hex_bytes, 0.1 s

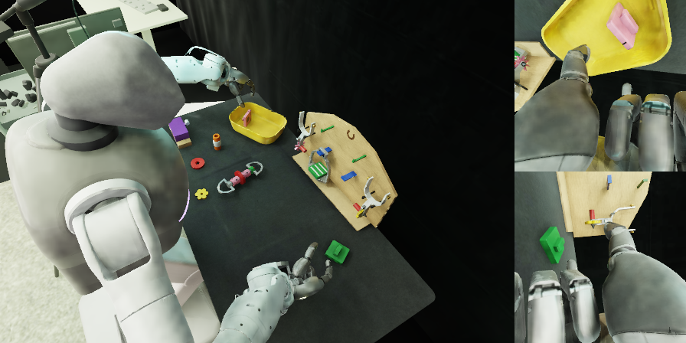R 179 839 361, 38 14 91, -54 -77 35, 66, tips -58 -58 202, -56 -137 201, -27 -79 96, -7 -82 91, 12 -87 82. L -55 792 1044, 17 98 -9, 42 1 91, 72, tips -60 54 197, -60 140 197, -26 79 97, -7 82 92, 11 86 82. Camera 926, 0 78 63, 100 0 0

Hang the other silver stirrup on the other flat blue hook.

8507ED7848428F96ED46580080080080080080080080080080080080080080080080080080080080080037B800800800800800800800800800800800800800800800
